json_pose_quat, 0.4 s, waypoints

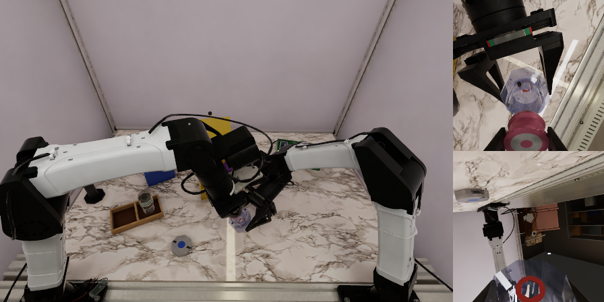R 158 -46 124, -64 69 -33, -76 -64 12, 61. L 147 -22 196, 12 -32 -94, -90 -43 3, 37. Camera -163 4 643, 76 -1 -65, 0 -100 2
{"right": {"position": [0.158, -0.046, 0.124], "rotation": [0.199, -0.725, 0.371, 0.545], "gripper": 0.061}, "left": {"position": [0.147, -0.022, 0.196], "rotation": [0.106, 0.835, -0.522, 0.139], "gripper": 0.037}}

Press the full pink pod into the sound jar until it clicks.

{"right": {"rotation": [0.197, -0.727, 0.373, 0.542], "gripper": 0.020}, "left": {"position": [0.151, -0.026, 0.191], "rotation": [0.107, 0.835, -0.523, 0.137], "gripper": 0.000}}
